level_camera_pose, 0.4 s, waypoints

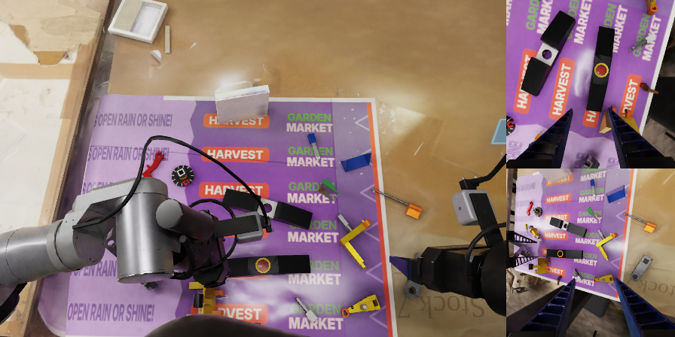R 242 644 90, -36 87 34, 93 35 11, 61. L -52 772 113, 34 94 3, 23 -5 -97, 56. Camera 862, 0 94 34, 100 0 0
R561661273464587534593535511061 L487693278534594503523495403056

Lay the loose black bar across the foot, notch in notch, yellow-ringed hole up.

R561661272464587534593535511060 L497705275530595502506500400056
